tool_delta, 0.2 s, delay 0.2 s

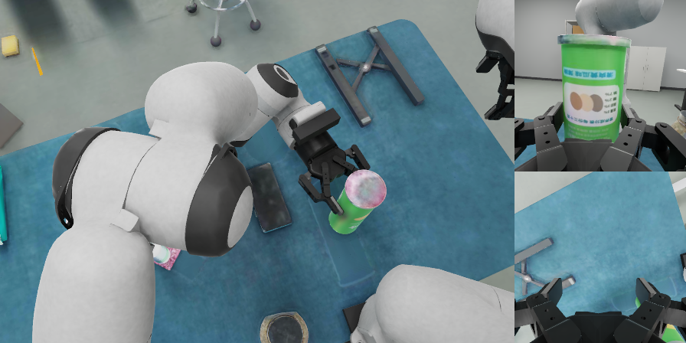R 388 576 368, 0 100 0, -5 0 -100, 85. L 184 730 226, 52 -1 -86, -86 -1 -52, 62. Camera 891, 0 93 36, 100 0 0

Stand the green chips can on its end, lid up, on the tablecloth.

R500500500500500500501 L475501499500500500460
